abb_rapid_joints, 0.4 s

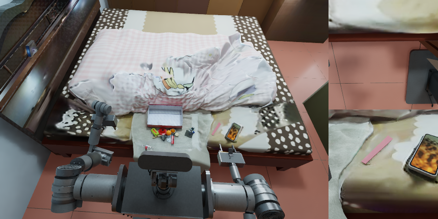R joints 62 -73 -76 -119 28 25 -7, 379 -428 112, 93 -1 -36, 0 -100 1, 80. L joints -117 -87 104 -110 -13 133 -20, 460 423 123, 1 -2 -100, 0 -100 2, 80. Camera -112 5 1263, 56 2 -83, 6 -100 2
T_ROB_R: MoveAbsJ [62.0,-72.8,-76.1,-118.5,27.8,24.5,-7.3], vmax, fine, tool0;
T_ROB_R: g_MoveTo 80.0;
T_ROB_L: MoveAbsJ [-116.5,-87.0,104.1,-109.5,-13.0,133.1,-20.5], vmax, fine, tool0;
T_ROB_L: g_MoveTo 79.9;

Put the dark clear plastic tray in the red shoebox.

T_ROB_R: MoveAbsJ [66.9,-74.0,-78.4,-118.2,25.9,30.5,-4.7], vmax, fine, tool0;
T_ROB_L: MoveAbsJ [-116.6,-87.0,104.1,-109.6,-13.0,133.1,-20.4], vmax, fine, tool0;
